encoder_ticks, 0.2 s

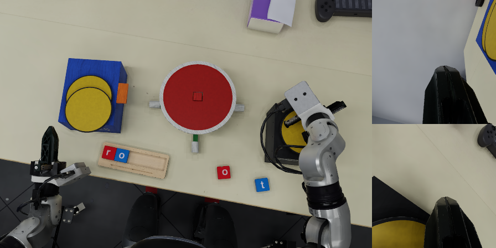R joints -49 -52 21 5 2 56 37, 416 -241 113, 73 5 -68, 52 -69 51, 0. L joints 46 77 2 -33 6 17 58, 237 306 162, 98 11 16, 18 -13 -98, 0. Camera 134 -1 846, 24 4 -97, 16 -99 0
1487,1456,2292,2100,2073,2682,2464,0,2570,2929,2066,1669,2120,2244,2704,0

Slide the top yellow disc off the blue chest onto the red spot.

1487,1456,2292,2100,2073,2682,2464,0,2590,2904,1998,1751,2235,2199,2830,13
